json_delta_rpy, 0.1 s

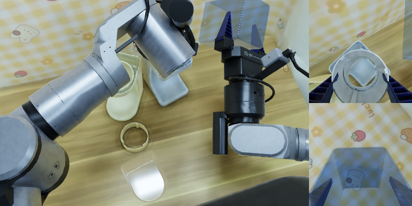R 496 -307 297, 90 -37 22, -18 -78 -59, 96. L 522 -131 246, 47 -29 -84, -53 -85 0, 80. Camera 155 24 867, 34 -11 -93, -31 -95 0

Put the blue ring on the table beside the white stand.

{"right": {"position": {"x": -2.6, "y": 0.2, "z": -0.2}, "rotation": {"roll": 1.9, "pitch": -1.1, "yaw": 0.4}, "grip": 0.76}, "left": {"position": {"x": -10.7, "y": 0.3, "z": 0.4}, "rotation": {"roll": -0.1, "pitch": 0.0, "yaw": 0.2}, "grip": 0.60}}
